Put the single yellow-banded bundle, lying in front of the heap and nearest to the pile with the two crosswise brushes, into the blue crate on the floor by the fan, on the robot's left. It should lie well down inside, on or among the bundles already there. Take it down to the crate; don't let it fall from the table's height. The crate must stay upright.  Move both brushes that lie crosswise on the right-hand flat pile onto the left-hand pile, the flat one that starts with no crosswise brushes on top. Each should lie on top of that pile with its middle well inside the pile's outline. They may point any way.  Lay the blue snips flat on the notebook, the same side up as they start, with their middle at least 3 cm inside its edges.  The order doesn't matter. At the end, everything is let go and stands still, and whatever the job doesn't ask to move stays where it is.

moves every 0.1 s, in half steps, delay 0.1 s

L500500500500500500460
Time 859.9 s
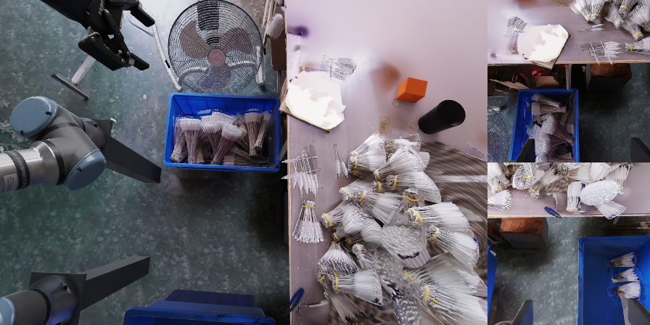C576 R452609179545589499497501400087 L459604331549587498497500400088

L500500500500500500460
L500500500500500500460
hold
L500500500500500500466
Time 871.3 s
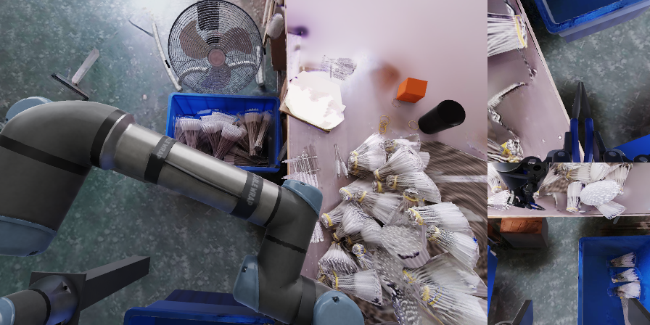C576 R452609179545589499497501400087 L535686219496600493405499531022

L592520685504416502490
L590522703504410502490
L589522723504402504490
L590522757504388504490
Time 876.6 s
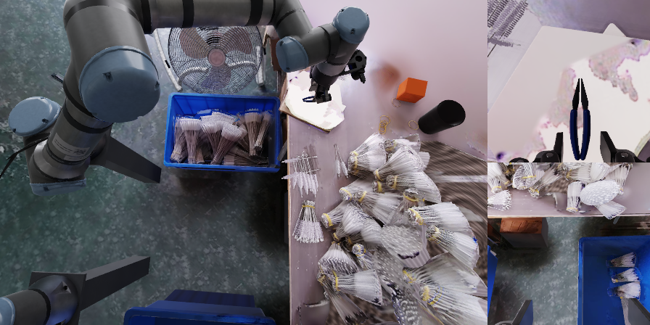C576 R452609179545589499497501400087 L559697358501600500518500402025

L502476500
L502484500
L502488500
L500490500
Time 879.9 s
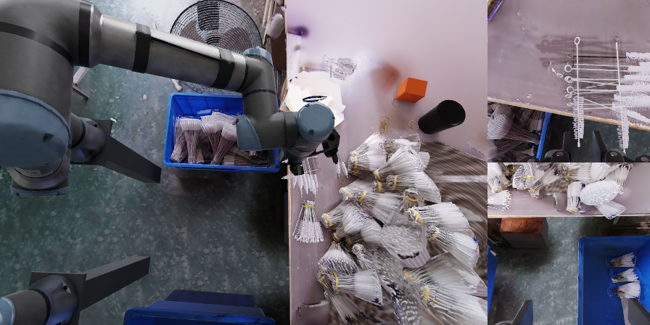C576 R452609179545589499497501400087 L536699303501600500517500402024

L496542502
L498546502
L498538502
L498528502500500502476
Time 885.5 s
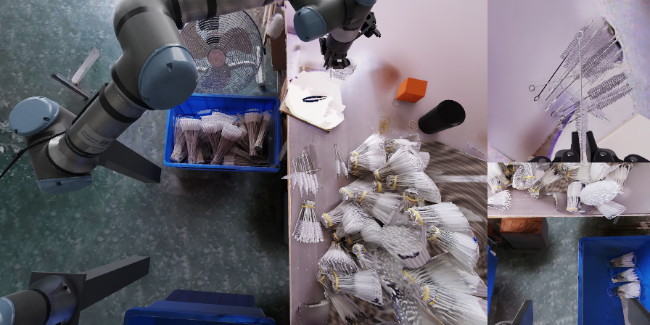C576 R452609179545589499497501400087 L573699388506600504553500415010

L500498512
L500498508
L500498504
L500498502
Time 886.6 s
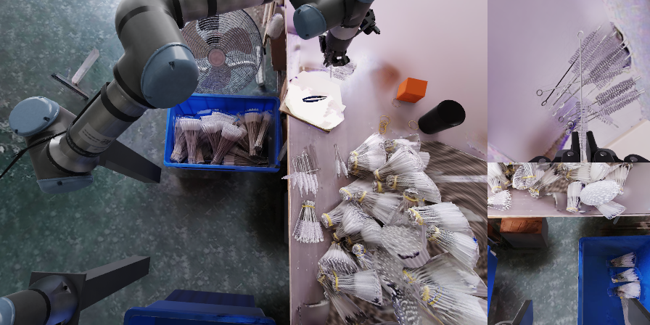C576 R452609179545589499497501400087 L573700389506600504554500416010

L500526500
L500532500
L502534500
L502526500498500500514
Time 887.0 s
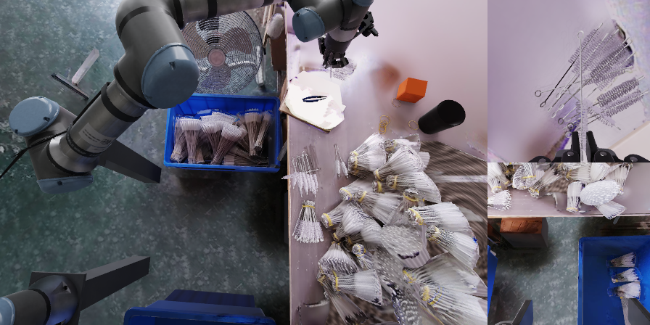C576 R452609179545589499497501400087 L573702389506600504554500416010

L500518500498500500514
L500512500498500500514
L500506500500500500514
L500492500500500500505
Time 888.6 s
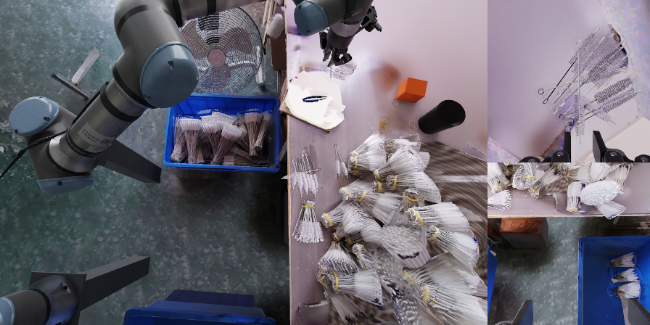C576 R452609179545589499497501400087 L573696389506600503554500416024

L500496500
hold
hold
hold
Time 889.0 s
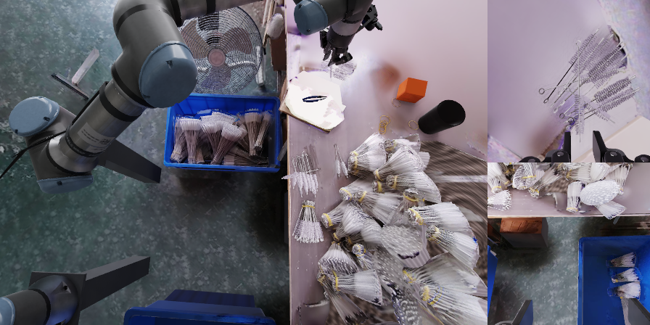C576 R452609179545589499497501400087 L573696389506600504554500416024

L501500482
L500500434500506502500
L494500362498512502500
L481502282498518504500
L457502207496526504500
L460502253498522504500
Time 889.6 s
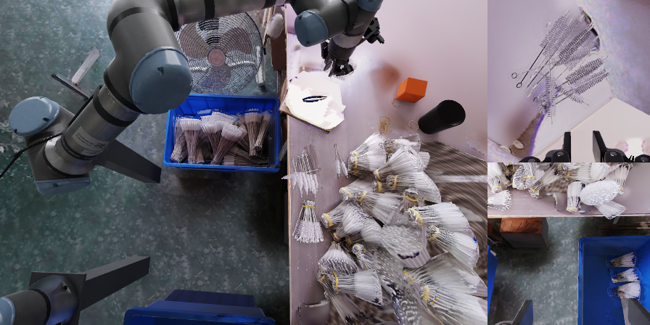C576 R452609179545589499497501400087 L572696371505600503549500413024

L431504216498524504500
L443504292498518504500
L410508253498522504500
L377512226498526506500
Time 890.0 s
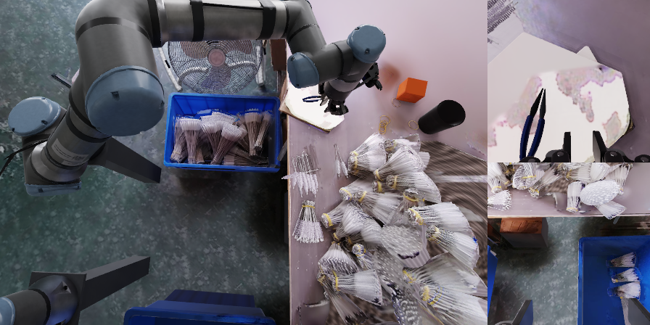C576 R452609179545589499497501400087 L565696340504600501541500409024

L395510275498522504500
L368512262498524504500
L357514274498522504500
L382512328498518504500
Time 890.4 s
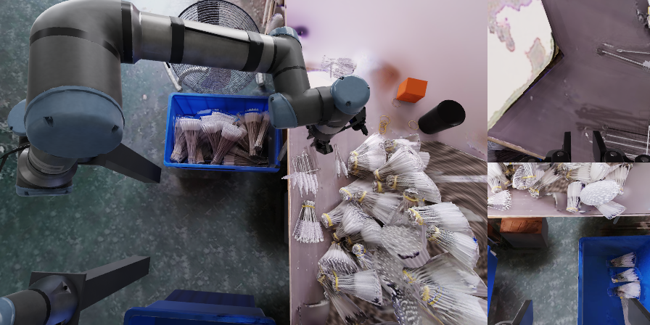C576 R452609179545589499497501400087 L551697311502600500531500405024

L383512346498516504500
L406510385500512502500
L433508422500508502500
L458506451
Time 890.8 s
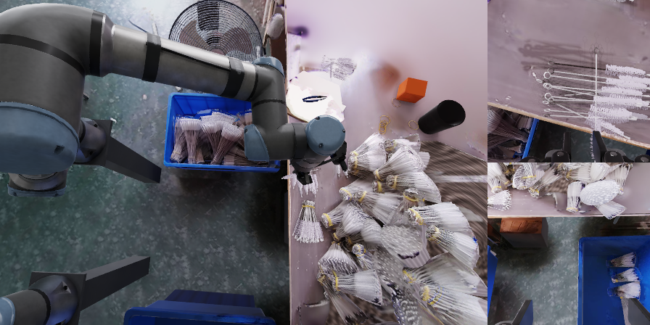C576 R452609179545589499497501400087 L537698293500600500525500403024

L477504475
L490502488
L496502494
hold
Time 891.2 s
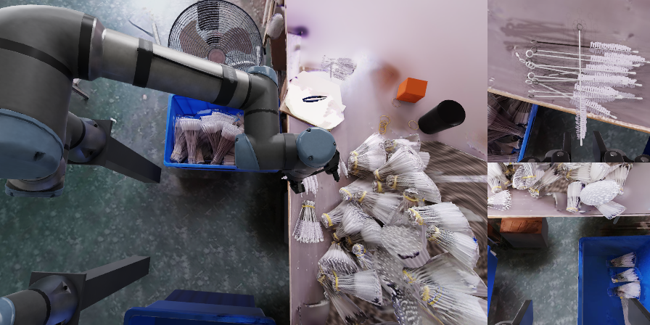C576 R452609179545589499497501400087 L535699290500600500524500403024

hold
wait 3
L500508502
L500518502
L500526500
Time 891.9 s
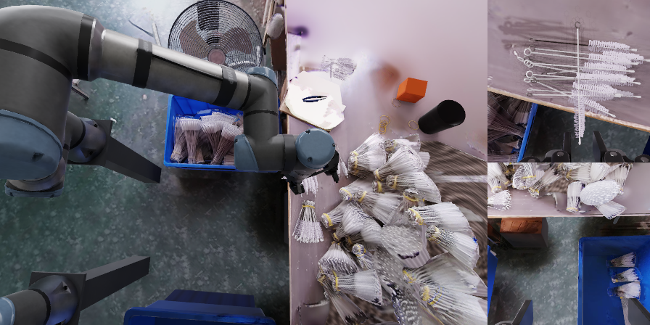C576 R452609179545589499497501400087 L535699290500600500524500403024

L498536500
L498542500
L498546500
L498538500
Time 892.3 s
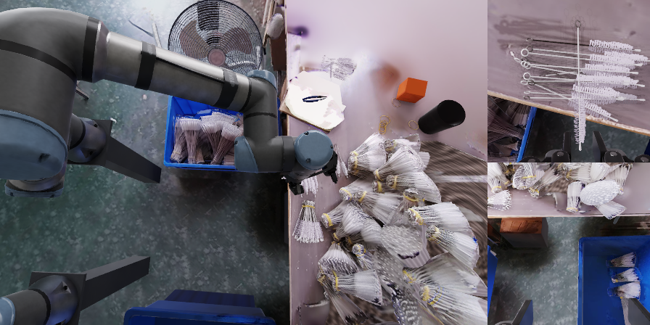C576 R452609179545589499497501400087 L535703290500600500524500403024

L498528500500500500476
L498518500500500500476
L498512500500500500476
L498508500
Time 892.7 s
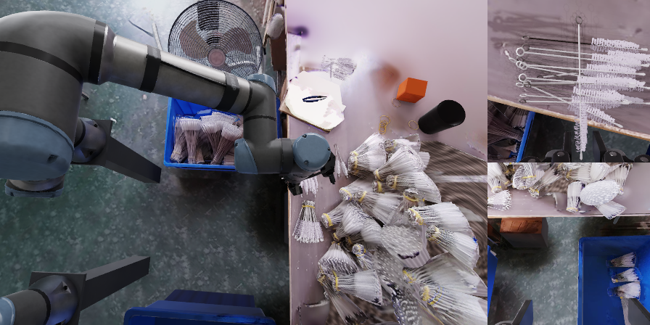C576 R452609179545589499497501400087 L535705290501600500524500403010

L498506500500500502490
L498504500500500502490
L498504500500500502490
hold
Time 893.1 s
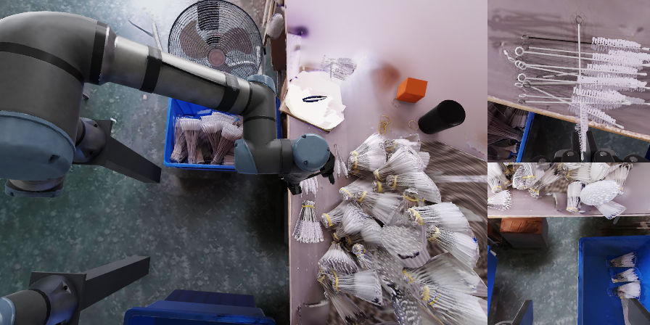C576 R452609179545589499497501400087 L535706290500600500524500403010

hold
hold
hold
L500486500
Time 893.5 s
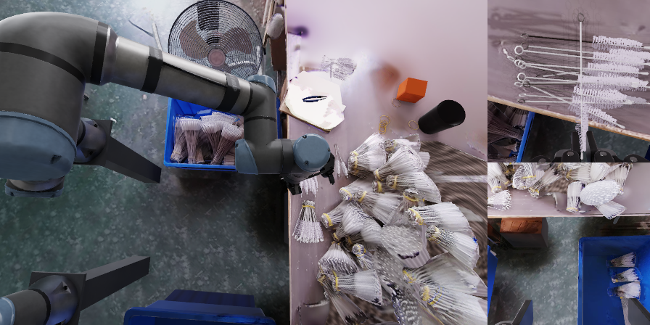C576 R452609179545589499497501400087 L534706290500600500524500403010

L500474500
L500462500
L502452500
L504446500
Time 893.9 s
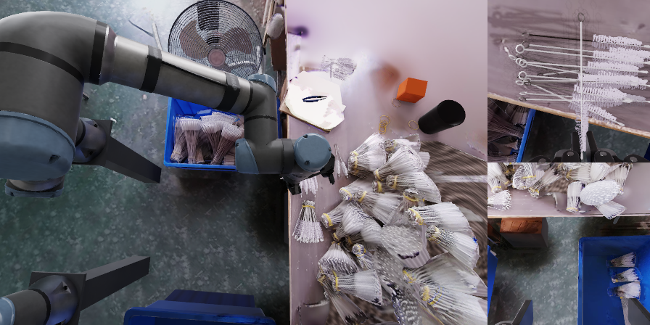C576 R452609179545589499497501400087 L534704290499600500524500403010

L504444500
L504444500
L502442500
L502454500
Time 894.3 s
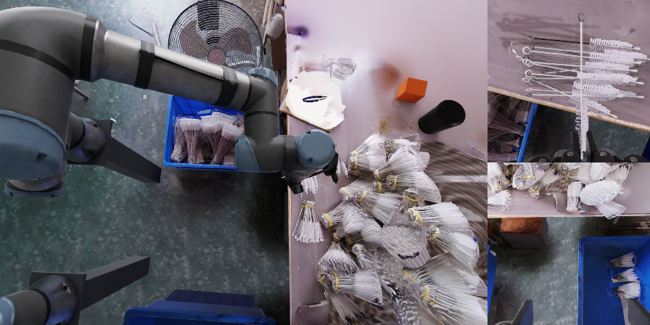C576 R452609179545589499497501400087 L534699290499600500524500403010

L502466500
L502478500
L504484500
L504490500
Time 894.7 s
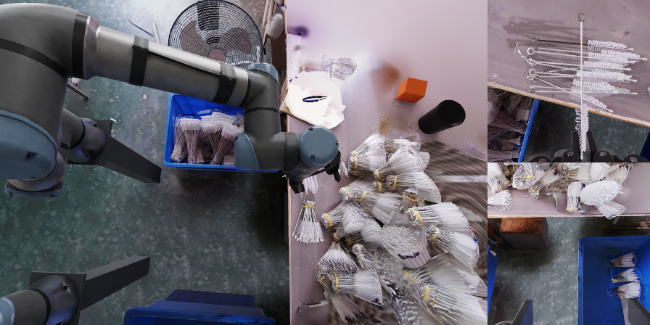C576 R452609179545589499497501400087 L534695290499600500524500403010

L502494500
hold
hold
hold
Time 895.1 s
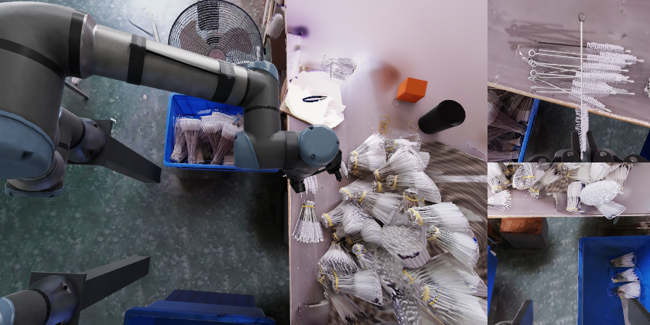C576 R452609179545589499497501400087 L534694290500600500524500403010

L500504500
L500504500
L498504500
L498504500
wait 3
L512502510
L541500539500496498490
L585496583500490498490
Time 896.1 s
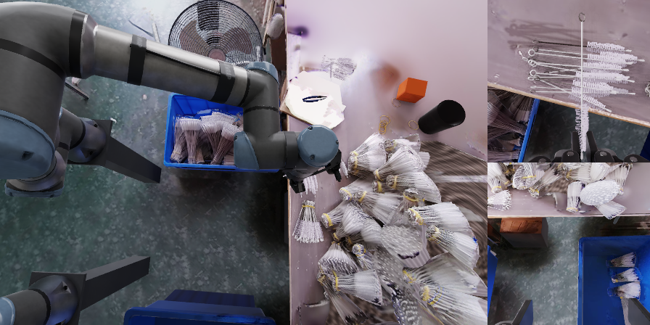C576 R452609179545589499497501400087 L535695290500600500524500403010

L630496638500484496490
L666496697500478494490
L637498670500482496490
L649502711502478494490
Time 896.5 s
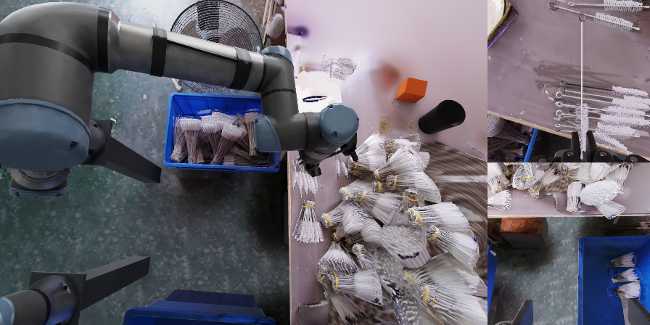C576 R452609179545589499497501400087 L551694307501600500531500405010

L648506749502476494490
L617506706502480496490
L616510744502476496490
L603514767502474496490
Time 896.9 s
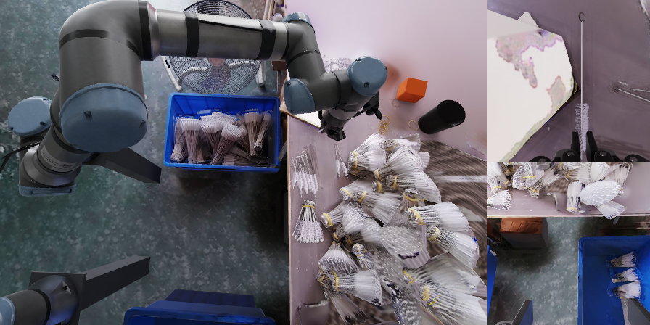C576 R452609179545589499497501400087 L567695332503600501539500408010

L577512718502480496490
L565516734502478496490
L549518729504480496490
L537518717504482496490
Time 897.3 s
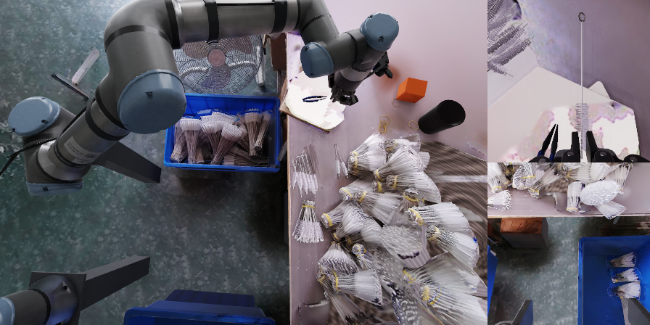C576 R452609179545589499497501400087 L577697361505600502548499412010

L524516679502484498490
L512510624502490498490
L506506574500494498490
L501502540
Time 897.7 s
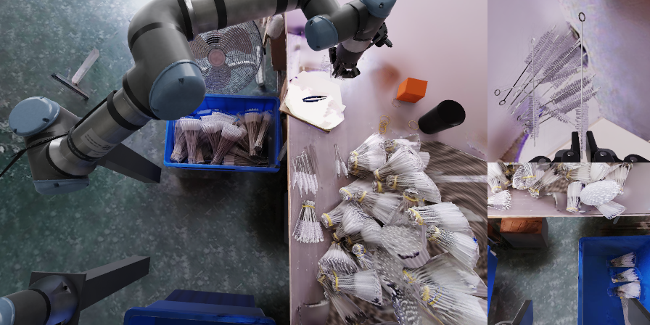C576 R452609179545589499497501400087 L580699381506600503553500415010

L501500520
L500498510
L500498506
L500498504
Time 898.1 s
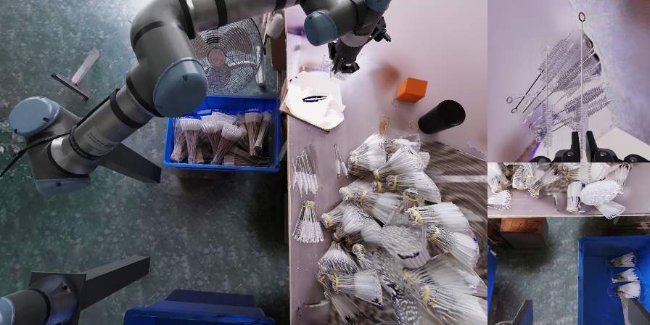C576 R452609179545589499497501400087 L580699383506600503554499416010

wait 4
L500504498
L500510498
L500516498
L500522496
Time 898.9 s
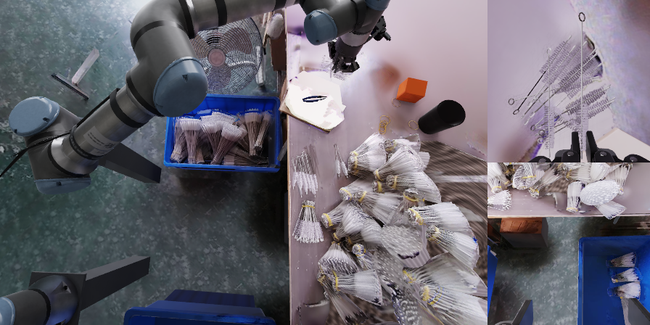C576 R452609179545589499497501400087 L580699383507600503554499416010

L500528498
L500534498
L500534498
L500526498500500502514
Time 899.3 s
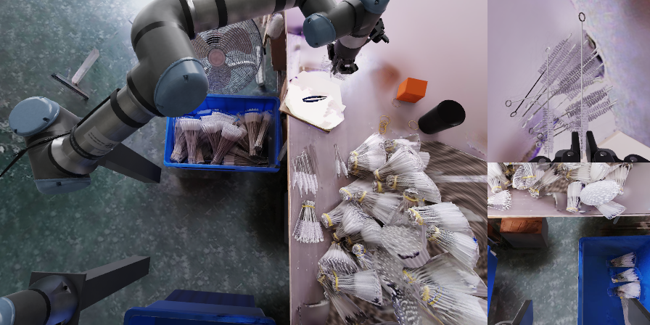C576 R452609179545589499497501400087 L580702383507600503554499416010

L500518498500500502514
L500512498500500502514
L500506498500500500514
L500492496500500500505
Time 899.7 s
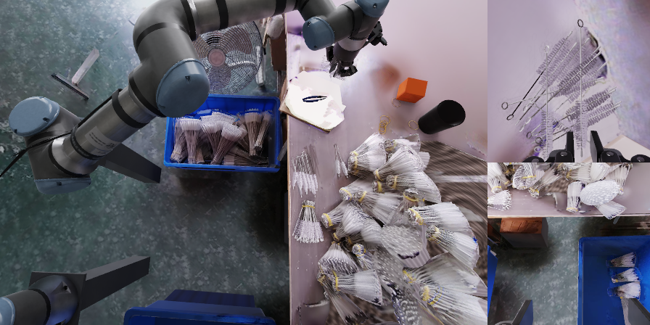C576 R452609179545589499497501400087 L580704384506600503554499416024

L500480496
L500468496500500500540
L500456498500500500540
L502446498502500500540
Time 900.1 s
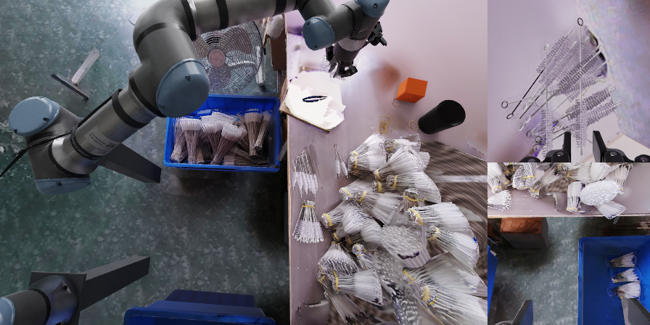C576 R452609179545589499497501400087 L579703383506600503554500416024

L500444498502500500540
L500454498502500500535
L500466498500500500519
L500478498500500500510
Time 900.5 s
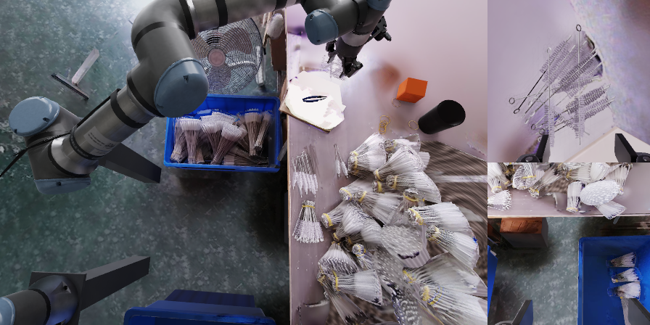C576 R452609179545589499497501400087 L579698383506600504554500416064

L502484498500500500510
L502488500
L502492500
L500494498
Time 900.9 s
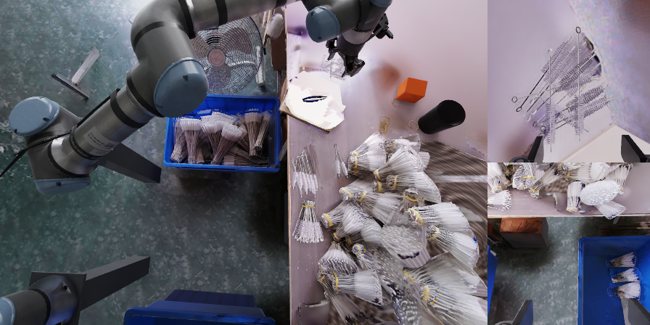C576 R452609179545589499497501400087 L580696383506600504554500416074

L500498498
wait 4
L500500496
L503500480500496500500
L505498456498490500500
L508498424498484500500
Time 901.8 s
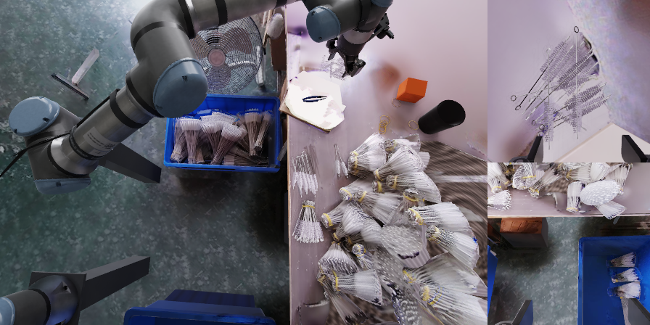C576 R452609179545589499497501400087 L580696382506600504554500416074

L509496390498476500500
L509496358496470500500
L507494328496464500500
L500494302496458500500
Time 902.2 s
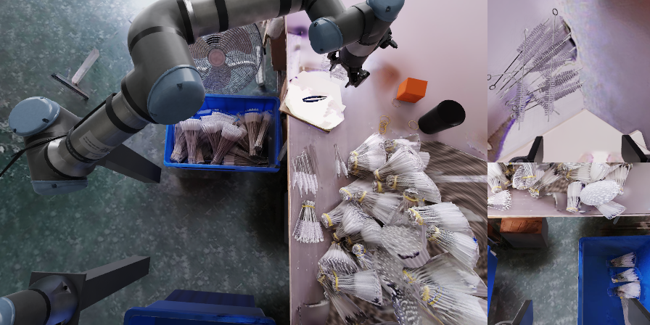C576 R452609179545589499497501400087 L581695368505600503563499422074

L493492280496454500500
L483492264494450500500
L472492251494448500500
L462494243494446502500
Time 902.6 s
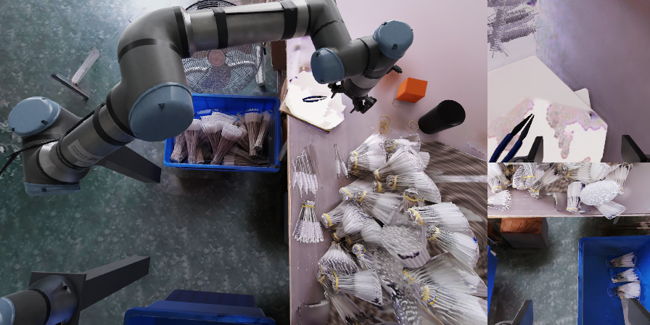C576 R452609179545589499497501400087 L580695341504600502577498436074

L466496301496458502500
L458496299496458502500
L448496298498456502500
L433496284498452502500
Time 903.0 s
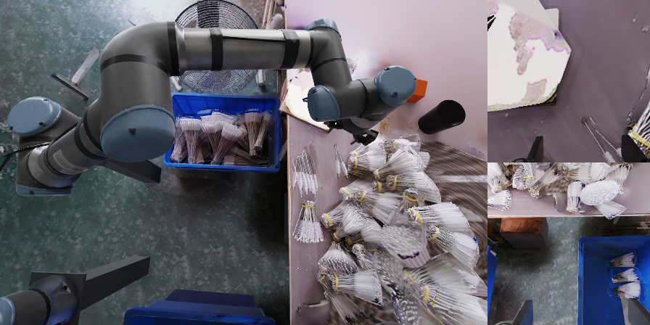C576 R452609179545589499497501400087 L575694315503600501587498452074

L421496272498448502500
L411496275498448502500
L407496287498448504500
L406498303498452504500
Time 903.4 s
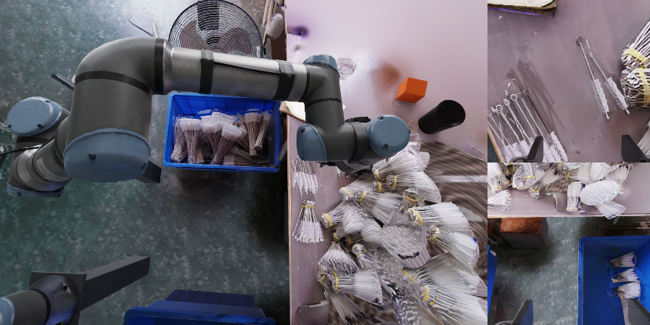C576 R452609179545589499497501400087 L566693288502600500596498471074

L406498323498456504500
L413500345498460502500
L422500370500466502500
L437500398500474502500
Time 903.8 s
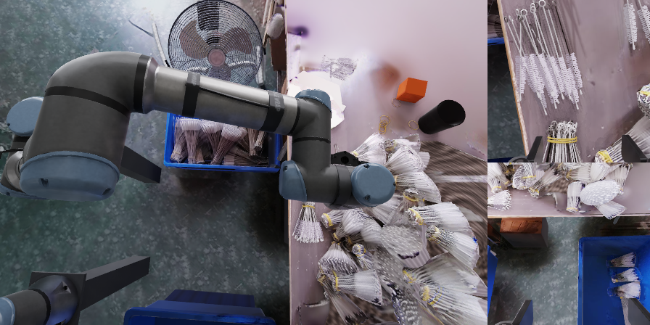C576 R452609179545589499497501400087 L555693267501600500599500489074

L454500427500482502500
L470500453500488500500
L483500475500494500500
L492500486
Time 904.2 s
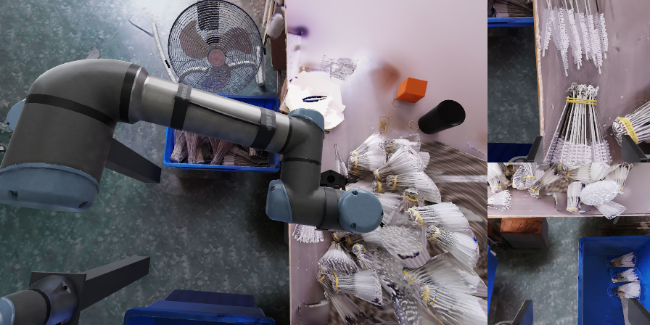C576 R452609179545589499497501400087 L549693259500600500600500497074

L496500494
hold
hold
hold
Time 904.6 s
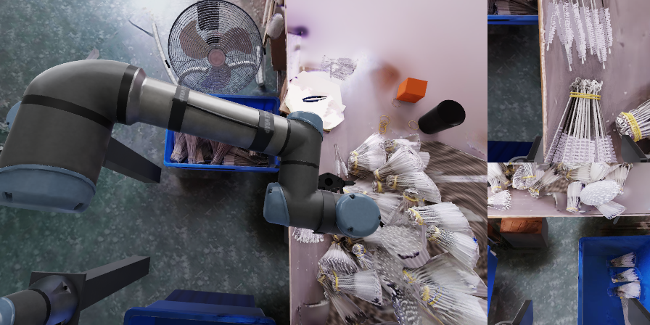C576 R452609179545589499497501400087 L549693258500600500600500497074

hold
L502512500500504500491
L504522500500508500491
L504534502500512500491
L504544502500514500490
L502552502500516502500
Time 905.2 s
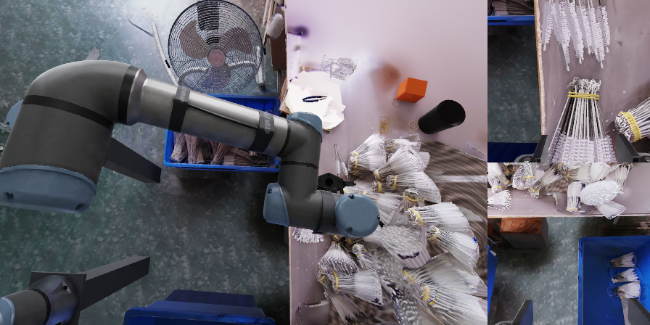C576 R452609179545589499497501400087 L549695258501600500600499494066

L504554502500518502500
L502554502500514502500
L502556502500510500500
L500556502
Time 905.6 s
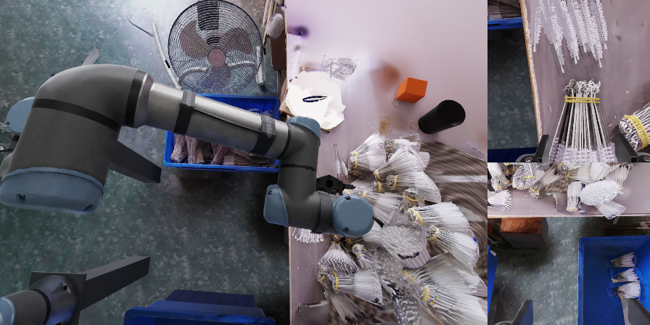C576 R452609179545589499497501400087 L550701258500600500599500487064

L500554502
L500544502
L500532502500500502460
L500522502500500502460
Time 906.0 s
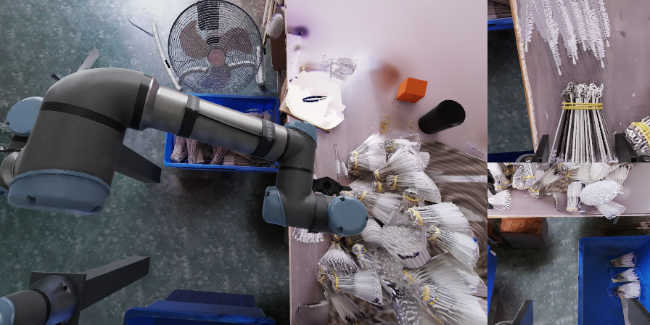C576 R452609179545589499497501400087 L550706258501600500599499486064

L498514502500500502460
L500510502
L498510504500500502460
L498508504500500502460
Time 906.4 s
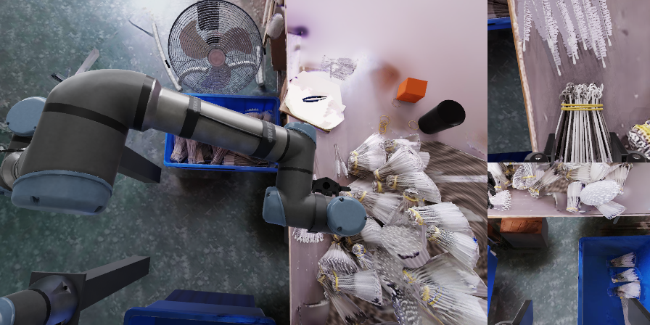C576 R452609179545589499497501400087 L550707258501600500599499486052

L498508504500500502460
L498506504
L498506504
L498506504
L498504504
L496494504
L492482502
L490470502
L488460502
L488452502
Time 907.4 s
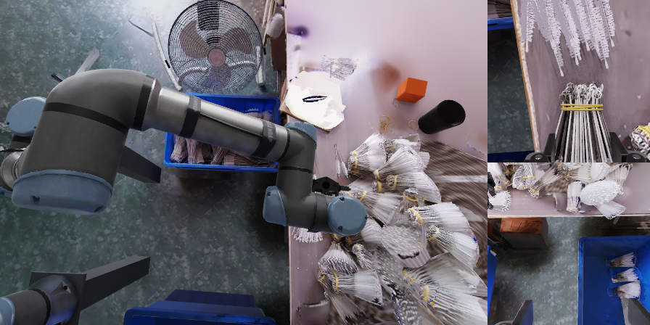C576 R452609179545589499497501400087 L549706258499600500599501486052

L488446500
L488446500
L488446500
L490458500
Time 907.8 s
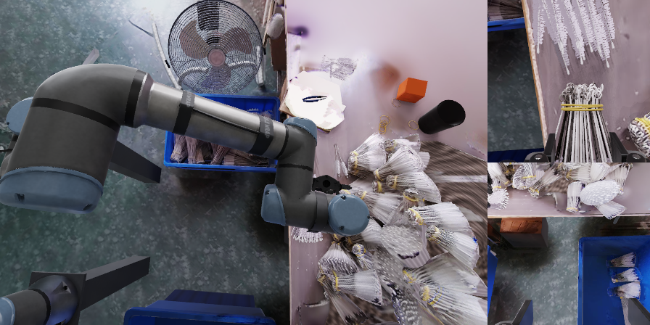C576 R452609179545589499497501400087 L547700258499600500599501486052

L494468500
L496480500
L498486500
L500490500
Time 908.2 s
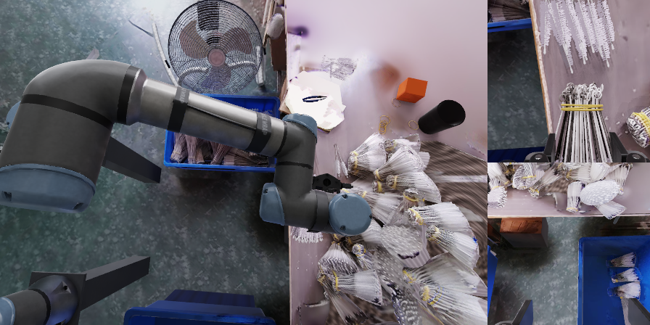C576 R452609179545589499497501400087 L547697258499600500599501486052

L500492500
L500494500
L500496500
hold
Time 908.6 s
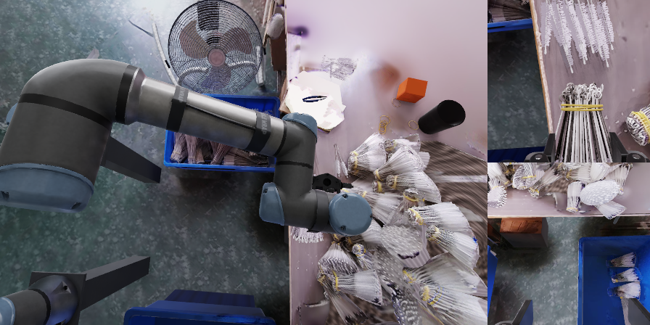C576 R452609179545589499497501400087 L547696258500600500599500486052

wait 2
L498500508
L491498534500494500490
L478496577498488500490
L462492625498478500490
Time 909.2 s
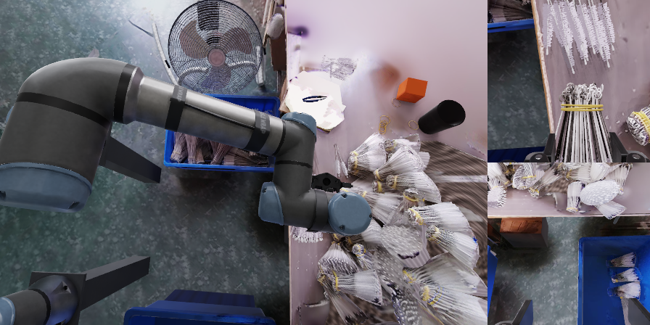C576 R452609179545589499497501400087 L546696260500600500599500487052

L437492672496470500490
L411492707494462498490
L379494732494456498490
L398496683494464498490
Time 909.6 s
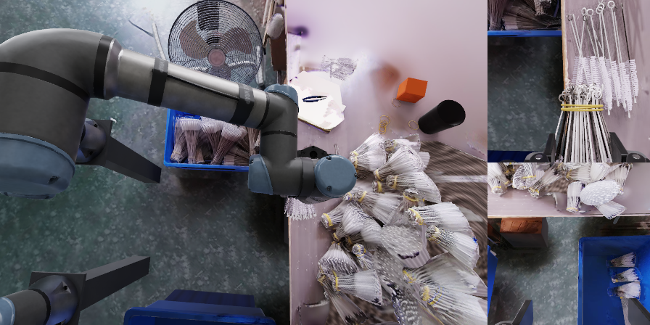C576 R452609179545589499497501400087 L538695281500600498600500500052

L374500686494462498490
L352506683494460500490
L322512686494456498490
L353512645494464500490
